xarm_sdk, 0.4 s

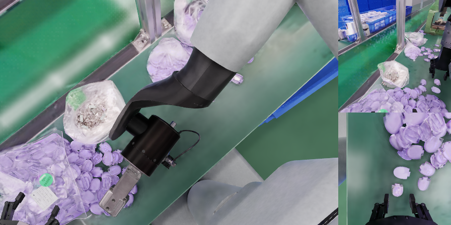R 241 35 49, -1 1 -100, 98 19 0, 39. L 315 288 139, 45 -79 -43, -87 -49 0, 71. Camera 200 41 760, 14 -13 -98, -66 -75 1
right.set_servo_cartesian([241.0, 35.5, 49.0, -179.8, -0.4, 100.7])
right.set_gripper_position(469)
left.set_servo_cartesian([314.8, 287.6, 138.6, -179.6, -64.8, -60.7])
left.set_gripper_position(850)

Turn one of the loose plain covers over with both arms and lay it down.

right.set_servo_cartesian([239.1, 32.4, 17.3, -179.6, 0.2, 101.6])
right.set_gripper_position(461)
left.set_servo_cartesian([314.7, 287.8, 138.6, -179.7, -64.8, -60.6])
